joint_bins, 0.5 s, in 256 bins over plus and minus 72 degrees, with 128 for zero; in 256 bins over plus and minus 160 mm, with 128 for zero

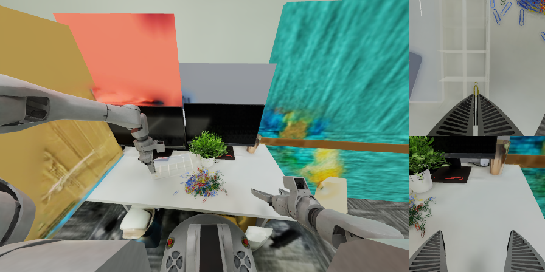R joints -119 0 16 -174 8 -77 9, 198 -264 106, 74 3 -67, 2 -100 -2, 119. L joints -40 54 133 -96 -40 44 -50, 364 337 50, 0 0 -100, -96 -29 0, 4. Base. Camera -122 29 603, 85 -1 -52, 0 -100 0

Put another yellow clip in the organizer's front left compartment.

128 128 128 128 128 128 128 253 129 128 128 128 128 128 129 7 128 128 128
